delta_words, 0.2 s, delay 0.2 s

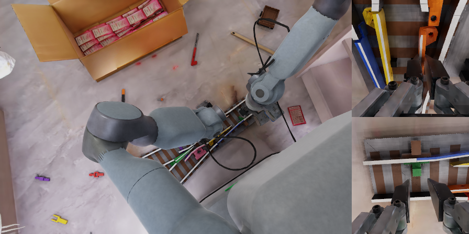R 278 1016 274, -1 100 0, -80 0 -60, 24. L 155 1059 224, 20 97 15, -61 0 79, 6. Camera 1089, 0 97 25, 100 0 0

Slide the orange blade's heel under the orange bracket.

R right 0 tipaway 0 open 1 L left 7 near 5 tipaway 0 close 6
